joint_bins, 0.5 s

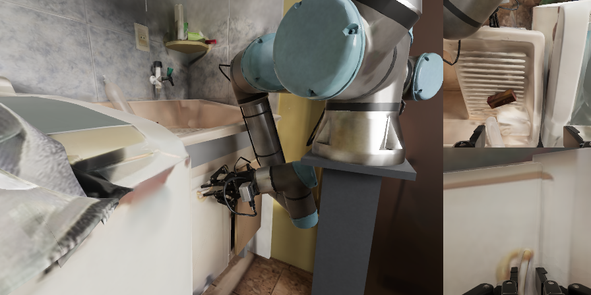R joints 135 -3 112 -270 -122 101, 384 171 389, 94 20 -29, 28 6 96, 23. L joints 72 -126 112 -102 -82 -17, 374 270 964, 45 0 -89, -1 100 0, 88. Camera -3 688 660, 53 -82 -20, -84 -54 0

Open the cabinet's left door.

133 128 129 128 124 130 0 128 128 128 128 128 128 255
